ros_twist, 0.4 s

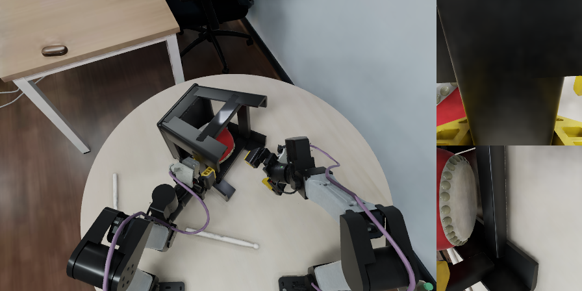R 334 -98 80, 42 58 -70, -41 -57 -72, 94. L 334 63 140, 82 -57 -7, -56 -82 13, 40. Camera -34 17 889, 50 0 -87, -4 -100 -2

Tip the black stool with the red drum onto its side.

right_twist: {linear: {x: -0.002, y: -0.009, z: 0.000}, angular: {x: 0.29, y: -0.22, z: -0.01}}
right_gripper: {position: 0.073}
left_twist: {linear: {x: -0.020, y: 0.013, z: -0.007}, angular: {x: 0.02, y: 0.02, z: -0.01}}
left_gripper: {position: 0.073}
